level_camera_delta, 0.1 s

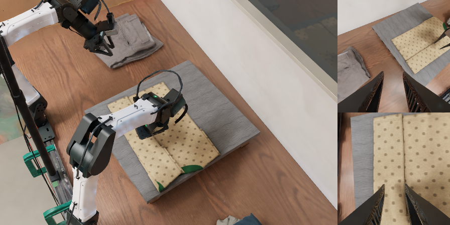R -79 1094 773, -29 88 39, 88 8 47, 39. L -207 966 1032, 62 78 -6, -5 -4 -100, 39. Camera 1221, 0 79 61, 100 0 0

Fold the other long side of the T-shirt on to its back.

R512489507506497494501 L505481498503503494501
